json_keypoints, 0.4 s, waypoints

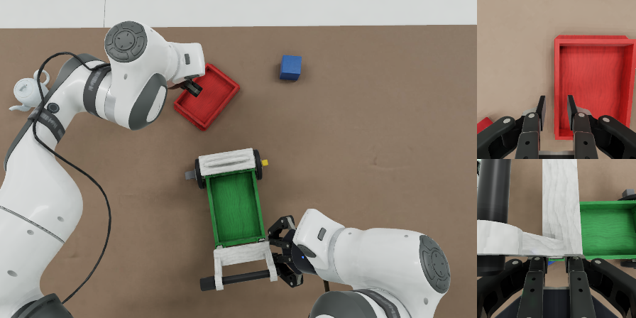R 344 -54 166, -7 57 -82, 99 12 0, 23. L 752 134 52, 15 -12 -98, -63 -78 0, 30. Camera 454 0 873, 12 0 -99, -1 -100 0
{"right": {"points": [352.3, -122.2, 264.4, 322.7, -56.1, 166.4, 365.3, -51.0, 166.4]}, "left": {"points": [734.3, 148.7, 169.3, 736.3, 114.4, 51.6, 767.9, 153.3, 51.5]}}

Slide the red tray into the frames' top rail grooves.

{"right": {"points": [352.3, -122.3, 264.4, 334.1, -54.8, 166.4, 353.9, -52.4, 166.4]}, "left": {"points": [739.4, 144.1, 139.5, 742.7, 108.7, 22.2, 774.2, 147.8, 22.0]}}
